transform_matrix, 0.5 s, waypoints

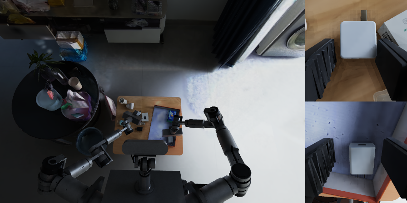R 324 -175 65, 2 2 -100, 8 -100 -2, 52. L 499 101 25, 45 -21 -87, -43 -91 0, 44. Camera 63 -20 1529, 35 -1 -94, 2 -100 1
right matrix: 0.996 0.085 0.022 0.324 0.085 -0.996 0.019 -0.175 0.024 -0.017 -1.000 0.065; gripper: 0.052
left matrix: 0.787 -0.425 0.447 0.499 -0.370 -0.905 -0.210 0.101 0.494 0.000 -0.869 0.025; gripper: 0.044

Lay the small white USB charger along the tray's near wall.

right gripper: 0.050
left matrix: 0.787 -0.424 0.448 0.500 -0.370 -0.906 -0.208 0.102 0.494 -0.002 -0.869 0.021; gripper: 0.045
